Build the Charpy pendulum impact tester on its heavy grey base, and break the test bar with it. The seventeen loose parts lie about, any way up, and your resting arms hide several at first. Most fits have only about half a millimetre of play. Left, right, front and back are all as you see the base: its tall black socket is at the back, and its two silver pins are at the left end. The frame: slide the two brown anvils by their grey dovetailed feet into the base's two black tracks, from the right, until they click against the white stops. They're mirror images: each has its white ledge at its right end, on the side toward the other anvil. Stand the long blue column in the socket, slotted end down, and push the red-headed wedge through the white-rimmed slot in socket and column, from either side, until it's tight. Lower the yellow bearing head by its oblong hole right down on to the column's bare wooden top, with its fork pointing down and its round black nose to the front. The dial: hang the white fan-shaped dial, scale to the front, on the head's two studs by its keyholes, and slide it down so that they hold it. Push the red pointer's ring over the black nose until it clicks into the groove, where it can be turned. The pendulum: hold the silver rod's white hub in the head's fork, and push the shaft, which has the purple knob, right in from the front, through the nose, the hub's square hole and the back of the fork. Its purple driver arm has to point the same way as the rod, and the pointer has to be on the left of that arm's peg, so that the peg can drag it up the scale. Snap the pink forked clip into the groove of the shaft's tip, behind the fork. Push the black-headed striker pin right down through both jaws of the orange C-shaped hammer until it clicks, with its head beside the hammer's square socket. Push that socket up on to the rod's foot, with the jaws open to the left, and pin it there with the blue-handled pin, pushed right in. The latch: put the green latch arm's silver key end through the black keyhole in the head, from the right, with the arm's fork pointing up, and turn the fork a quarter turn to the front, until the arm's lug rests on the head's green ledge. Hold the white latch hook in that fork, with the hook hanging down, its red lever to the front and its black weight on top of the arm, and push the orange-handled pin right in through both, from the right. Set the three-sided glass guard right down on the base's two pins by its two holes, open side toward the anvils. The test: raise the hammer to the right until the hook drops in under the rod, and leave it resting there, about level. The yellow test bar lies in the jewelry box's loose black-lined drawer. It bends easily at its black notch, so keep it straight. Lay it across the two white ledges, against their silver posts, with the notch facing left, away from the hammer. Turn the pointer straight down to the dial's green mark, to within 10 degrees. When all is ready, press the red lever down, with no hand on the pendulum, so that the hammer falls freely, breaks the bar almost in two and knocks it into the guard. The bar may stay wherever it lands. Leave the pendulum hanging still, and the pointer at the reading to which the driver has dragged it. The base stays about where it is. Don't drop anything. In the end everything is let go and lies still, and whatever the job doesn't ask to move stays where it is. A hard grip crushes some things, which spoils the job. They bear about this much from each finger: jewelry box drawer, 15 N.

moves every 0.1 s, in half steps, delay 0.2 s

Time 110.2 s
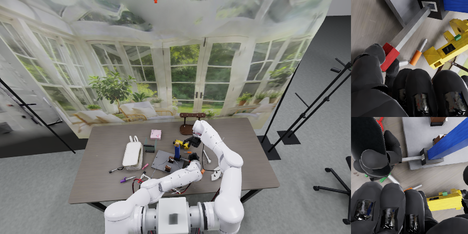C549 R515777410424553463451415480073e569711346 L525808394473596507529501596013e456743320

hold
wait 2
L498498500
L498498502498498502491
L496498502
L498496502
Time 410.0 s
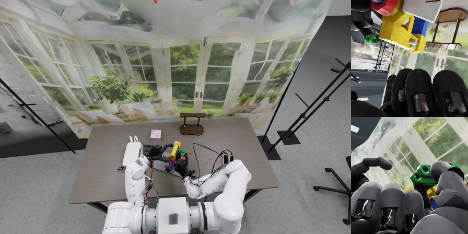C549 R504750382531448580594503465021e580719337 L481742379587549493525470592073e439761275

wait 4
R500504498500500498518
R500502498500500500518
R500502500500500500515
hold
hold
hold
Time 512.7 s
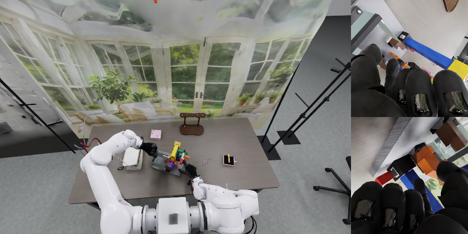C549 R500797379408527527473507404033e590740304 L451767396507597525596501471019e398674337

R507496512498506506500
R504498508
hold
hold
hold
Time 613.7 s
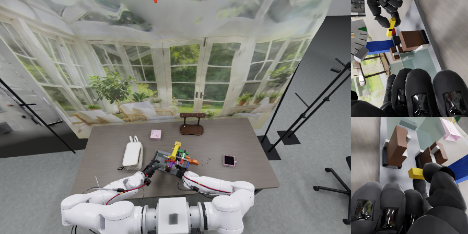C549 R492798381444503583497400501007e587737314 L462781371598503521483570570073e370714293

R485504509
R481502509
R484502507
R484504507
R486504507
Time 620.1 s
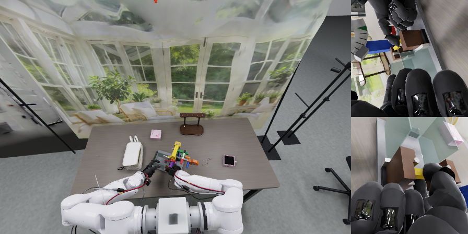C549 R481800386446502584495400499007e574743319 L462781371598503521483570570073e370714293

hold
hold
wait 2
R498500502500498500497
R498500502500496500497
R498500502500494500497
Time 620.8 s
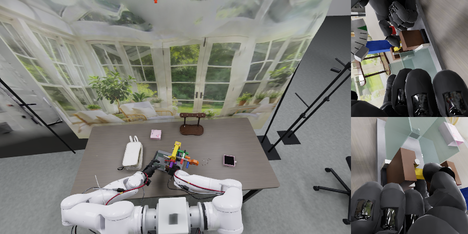C549 R480800386446502584494400499007e573743319 L462781371598503521483570570073e370714293

R498500502500494502497
hold
hold
hold
hold
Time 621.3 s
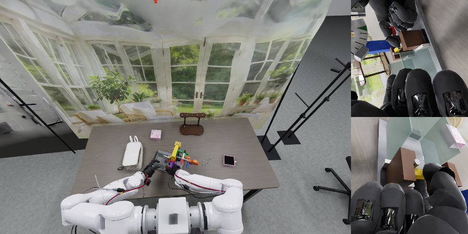C549 R480800386443502582495400499007e574743319 L462781371598503521483570570073e370714293

R500498500500500500516
R500498500500500500516
R500498500500500500509
hold
hold
hold
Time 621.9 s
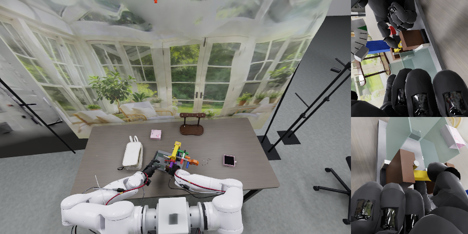C549 R480800386443502582495400499016e574743319 L462781371598503521483570570073e370714293

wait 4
R504502500
R506504498
R510504497
R510502495
R512502493
R512502493
R521502489
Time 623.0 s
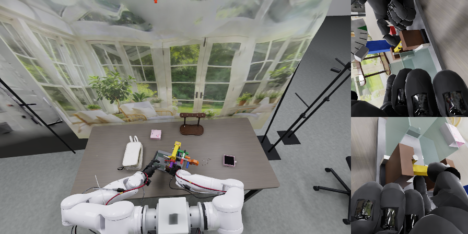C549 R482800386443502582494400499016e576742319 L462781371598503521483570570073e370714293

R525500489
R523500489
R512500493
R510500493
R512500493
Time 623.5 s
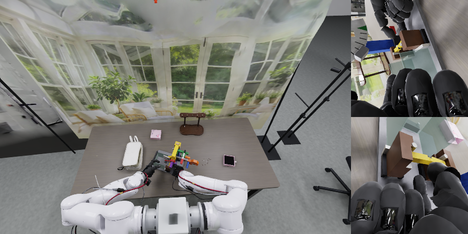C549 R486800384443502582494400499016e580741317 L462781371598503521483570570073e370714293

R514500493
R514500493
R512500493
R508500494
R504500498
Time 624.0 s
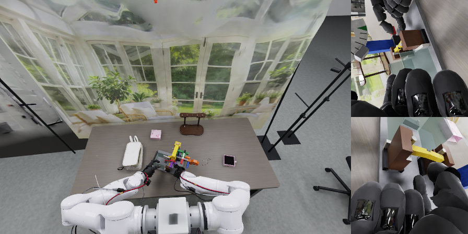C549 R489800382443502582494400499016e582740315 L462781371598503521483570570073e370714293

hold
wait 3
R494500502500498502500
R490500503
R488502505498498504500
R484500507
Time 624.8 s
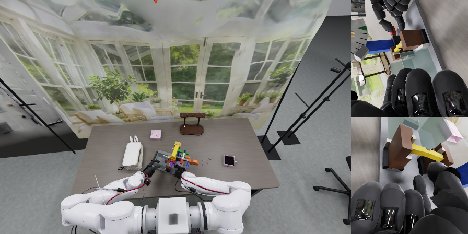C549 R490800382443502582495400499017e583740315 L462781371598503521483570570073e370714293

R487500509500498502500
R486498507500496504500
R486500507
R485498509498498504500
R483498509
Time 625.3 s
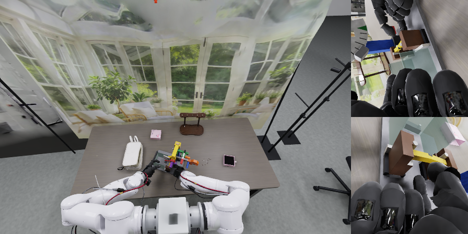C549 R487800383441501581498400500017e582740315 L462781371598503521483570570073e370714293

R487498509500498504500
R488498505
R490500505
R486500505
R486500505
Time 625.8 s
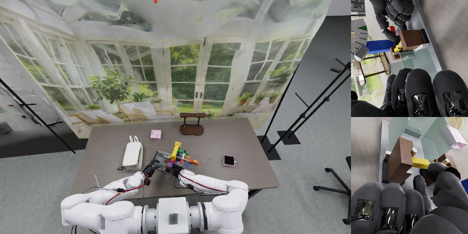C549 R484800385440500580501400501017e580741316 L462781371598503521483570570073e370714293

R488498505
R488498505
R490498505
R492498504
R494498504
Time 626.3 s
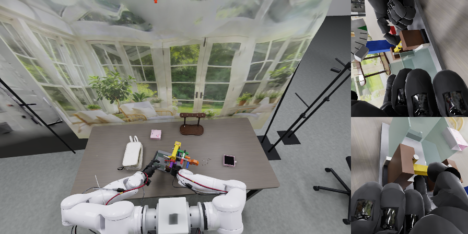C549 R481800386440500580501400501017e578742317 L462781371598503521483570570073e370714293

R494500504
R494500502
R496498502
hold
hold
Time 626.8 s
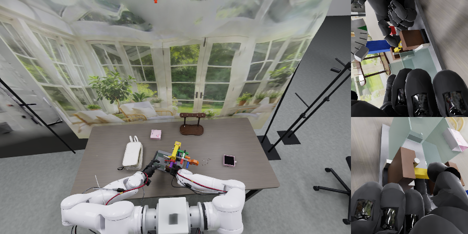C549 R480800386440500580501400501017e577742318 L462781371598503521483570570073e370714293

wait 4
R500500500500500498483
R500500500500500500482
hold
hold
hold
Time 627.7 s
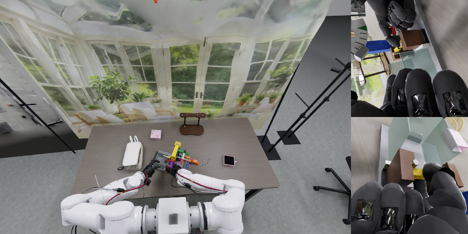C549 R480800386440500580500400500007e576742318 L462781371598503521483570570073e370714293

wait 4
R504500498
R506500498
R508500498
R508498496
R514498495
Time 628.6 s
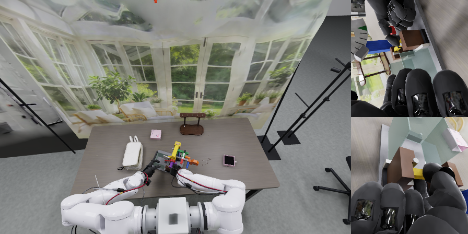C549 R481800386440500580501400501007e577742317 L462781371598503521483570570073e370714293

R518500493
R518502495
R510500497
R508500496
R512500495
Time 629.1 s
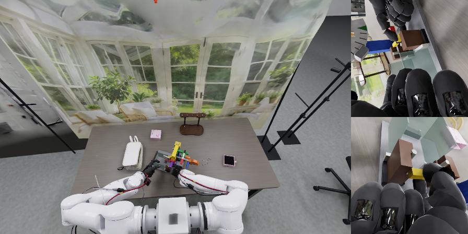C549 R484800385440500580501400501007e580741316 L462781371598503521483570570073e370714293

R516500495
R516500495
R508500496
hold
hold
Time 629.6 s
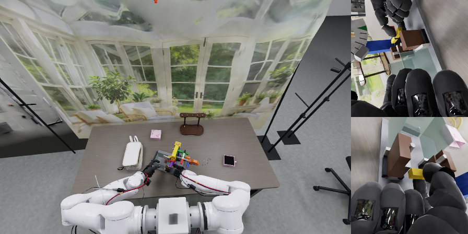C549 R487800384440500580501400501007e583740315 L462781371598503521483570570073e370714293

hold
R511488487 L472490496490506493460
R522474471 L444480493481510485460
R519480477 L448482505488504491476
R505478474495496510496 L452482503486504491500
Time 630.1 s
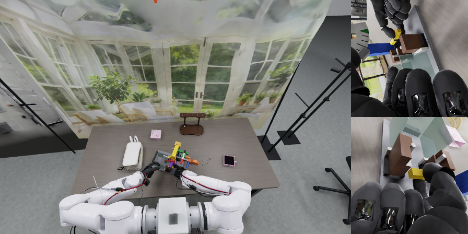C549 R488798382440500580501400501007e584739314 L460780370598500517489574566042e369712292

R496470466491492522496 L448478495479510483500
R486472465488488527496 L436482500477510481500
R478480471486488531496 L446488501475510481500
R473482476486488533496 L458496500475510481500
R473484478486488533496 L464498502475510483500
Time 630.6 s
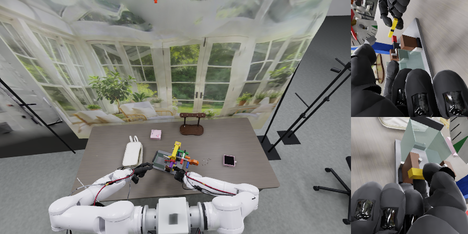C549 R488792375436496576514401507007e591736310 L448776368599489511503584554028e366704288

R475486481486488531496 L472502500475512481500
R473488478486488531496 L478502501475512481500
R473488478484488531496 L484510499475510481500
R471488478484488531496 L490512499475510481500
R469486480486488533496 L496518498473512480500
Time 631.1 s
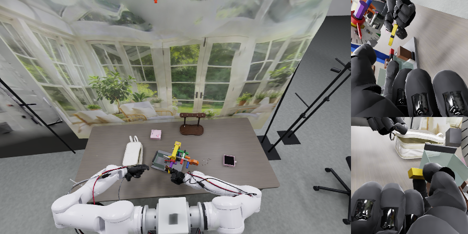C549 R479786367429484569543413524007e593736307 L440775367596472504526592529028e367706291

R467488480486488533496 L500520498473512480500e523528547
R469490480484488533496 L508524498473512478500e527532550
R467488478484486533496 L512528497473512480500
R469488480486488531496 L524534499473510482500
R471490482488490527496 L530534500477510485500
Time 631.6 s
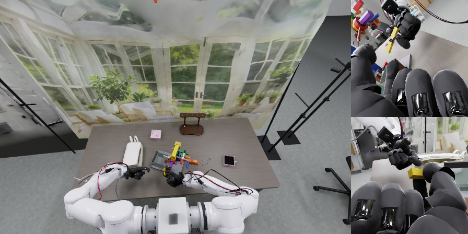C549 R471782361428470563563434541007e590739307 L440779365589455503545589503028e372714301

R477494485491492520496 L528528498483508487500
R483498489493494514496 L522524497486506491500
R486498491493496512496 L518522497488504493500
R488498491493496510496 L518518497492504494500
R490498491496496508496 L514514497492502494500
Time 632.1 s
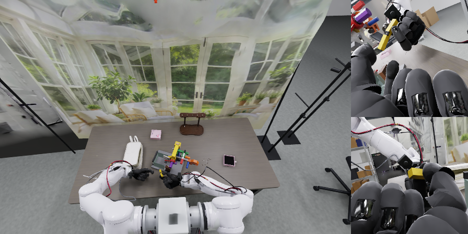C549 R465779358430461561571451550007e585743307 L446786365584446505554583485028e381723310

R490498493498496508496 L512512499494502496500
R490500493498496508496 L512512497494504496500
R490500493496498506496 L514512497492504496500
R490500493496498506496 L512514497492502496500
R494500496 L508510498
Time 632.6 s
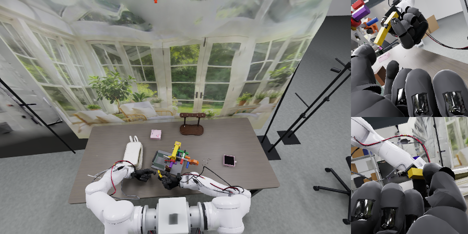C549 R463778356432458560573458554007e582744308 L450788365581442505558579480028e386727313

L504504498
hold
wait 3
L512492499
L522484499498500498500
L530476502496500494500
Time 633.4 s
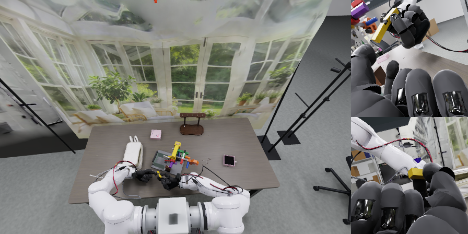C549 R462778356432458560573461555007e581745308 L451790365580441507559577477028e388729314

L530474504496498494500
L526478503
L520482503
L518484503
L518482505
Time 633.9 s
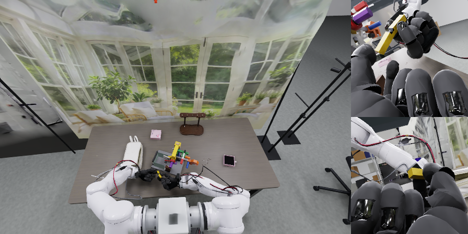C549 R462778356432458560573461555007e581745308 L458785365579439509561575476028e386728313

L512486505502500500491
L506490504502500498491
L504492502
L504494502
L504496502
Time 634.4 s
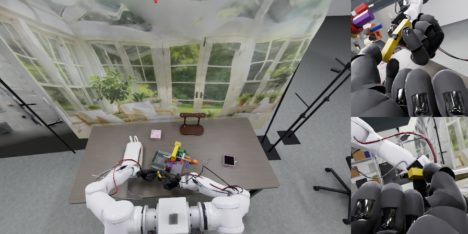C549 R462778356432458560573461555007e581745308 L461783365579439509561575476018e385727312

L502498502
L502498502
L500496502
L500498502
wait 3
L500498502500500500482
L500498500500502500482
L500500500
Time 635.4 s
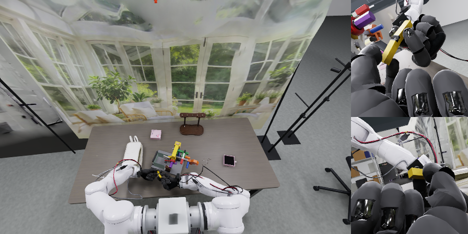C549 R462778356432458560573460555007e581745308 L461782365578438509562575476018e385727312

hold
hold
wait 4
R500500500498500498496
R500500500496502496496
R500498500494504496496
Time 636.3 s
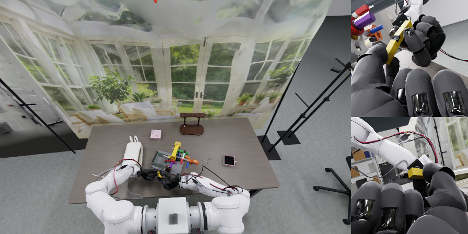C549 R462778356432458560573460555007e581745308 L461782365578438508562575476008e386727313

R500498500492504496496
R500498500492504496496
R500498500494504496496
R500496500494504496496
R500496500494504496496
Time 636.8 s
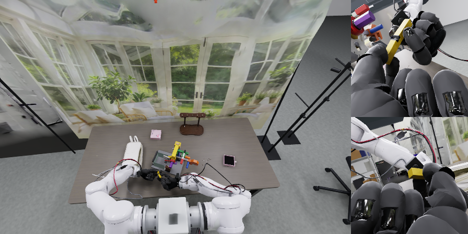C549 R462778356432463563573460556007e583744307 L461782365578438508562575476008e386727313

R500496500494504496496
R500498500494504496496
R500498500494504496496
R500496500492504496496
R500496500492504496496
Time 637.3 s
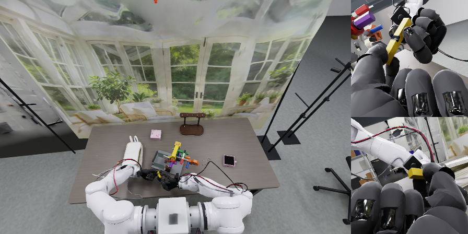C549 R462778356433469567573460555007e584744306 L461782365578438508562575476008e386727313

R500496500494504498496
hold
hold
hold
hold
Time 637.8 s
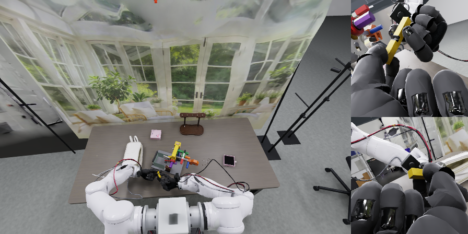C549 R462778356434475571573460555007e585743306 L461782365578438508562575476008e386727313

R502500500
R502502498
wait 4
L500500500500498502518
L500500500500498502518
L498498500500500500511
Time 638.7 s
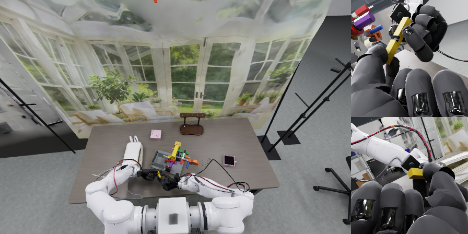C549 R462778356434475571574460555007e585743305 L461782365578438508562575476008e386727313

L500498500
hold
hold
hold
hold
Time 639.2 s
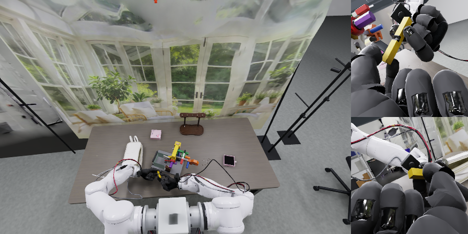C549 R462778355434475571574460555007e585743305 L461782365578438508561575476019e385727312

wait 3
L488508491
L479514483
L483512485
L485512487
L483510485
L481512483
L489508489
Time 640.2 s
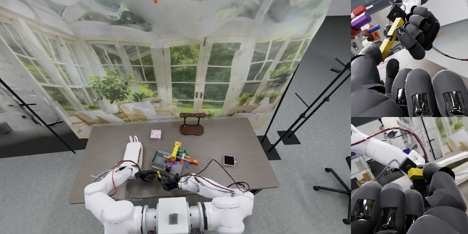C549 R462778355434475571574460555007e585743305 L458784363578438508561575476019e384727311

L492506492
L490506491
L487508489
L487510489
L489510489
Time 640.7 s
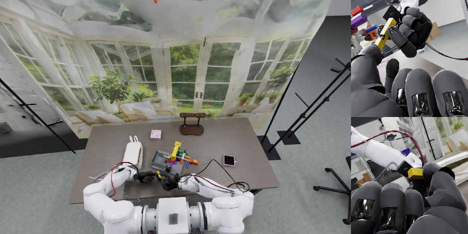C549 R462778355434475571574460555007e585743305 L455785360578439508561575476019e384727310

L492506492
L496504496
hold
hold
hold
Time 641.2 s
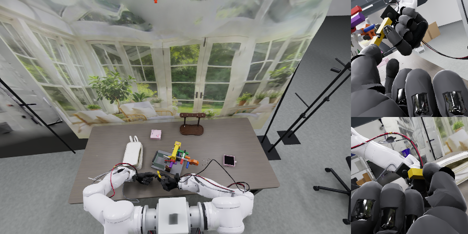C549 R462778355434475571574460555007e585743305 L453786359579439508561575476019e383727309

hold
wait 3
R528502502507498484496 L478496497
R558506503516496471496 L456494494
R570504510520496467496 L436486500508496506540
R565504512520498467496 L432474504515492513540
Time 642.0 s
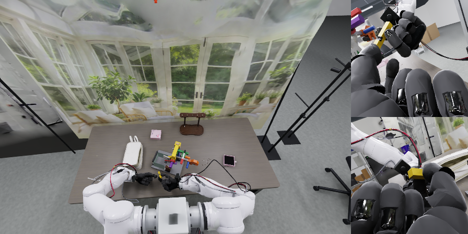C549 R464779355432477570572457555007e586742305 L452786358578438508562575476019e383727309

R540500508513498481496 L454476507511492511535
R535506514513500481496 L467472510517492513518
R541514518516502471496 L469464512525490519509
R547518527518506465496 L467460516531486522500
R542516528520506467496 L479464515531486522500
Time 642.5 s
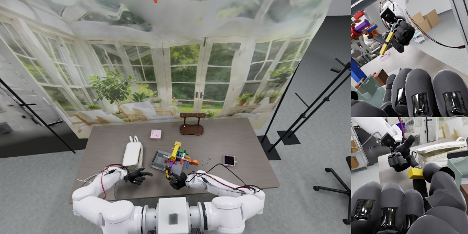C549 R478782358426486566555431547007e596733305 L439782359584446506554583488072e375718303

R540518530520506469496 L493470512529488522500
R538518532518508467496 L497472512529488522500
R534518534518510467496 L505476512529488522500
R528516536520512469496 L511480515529488522500
R520516537518514471496 L519484513529488522500
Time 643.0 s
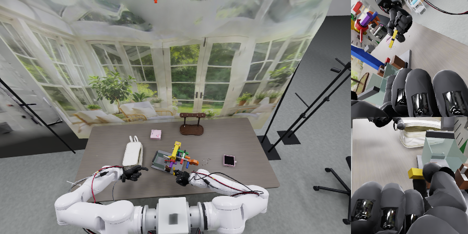C549 R488788365428497569535412532007e599730305 L435776362592462505537592514073e367707293

R514516537518514473496 L525488513529488522500
R504518540518516473497 L533494512529488522500
R500522540518518471497 L539498512529488522500
R478524539517516477497 L547502511529488520500
R462528540515516479497 L554506509527490520500
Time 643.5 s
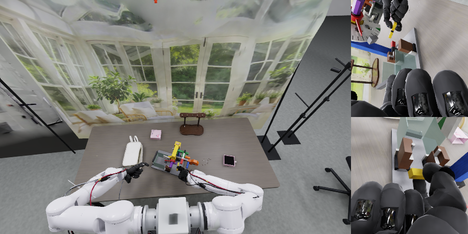C549 R495794376439504579509401511007e593734309 L440774367598482509512589544073e365701287

R454526527507510488497 L562514505523490519500
R455516515 L562514505519492515500
R469510512 L554514501515494511500
R484504507 L530508500508498506500e507508520
R492500502 L524508499504498504500e505506520
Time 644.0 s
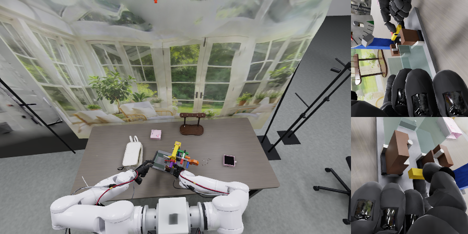C549 R488799383447504585498400503007e581742315 L452777370599497516492577563073e366705289

L522506507508496506500
L528506504508498504500
L522506501506498504500
L518506501504498504500
L516506501504498502500
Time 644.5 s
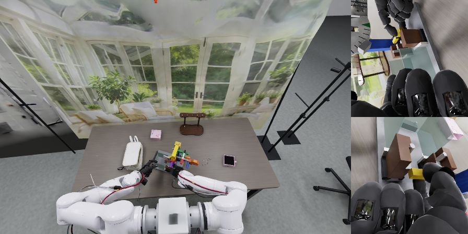C549 R486800384447504585498400503007e579743315 L458779371598501519487573567073e368708294

L516506501504498502500
L514506501504498504500
L512504503
L508502500
hold
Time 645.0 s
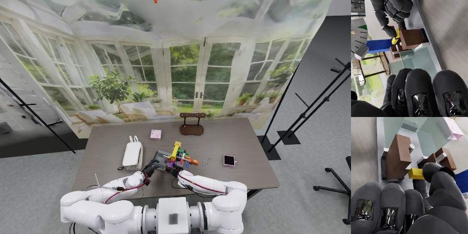C549 R486800384447504585498400503007e579743315 L462781371598503521483570570073e369711296

hold
hold
R498500502502500498497
R496500502502502498497
R496500502502502498497
R496500502502502498497
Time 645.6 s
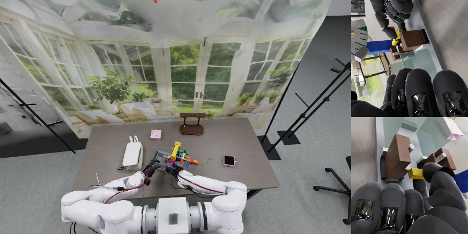C549 R486800384448504585497400502007e578743315 L463781371598503521483570570073e370712296

R494500502
R492500502
R492500502
R494500502
R494500504
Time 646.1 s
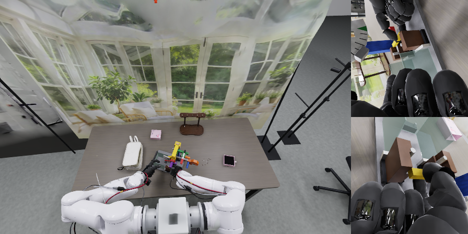C549 R485800384449503586496400501007e576743316 L463781371598503521483570570073e370712296

R494500504
R492498504
R492498504
R492500504
R494500504
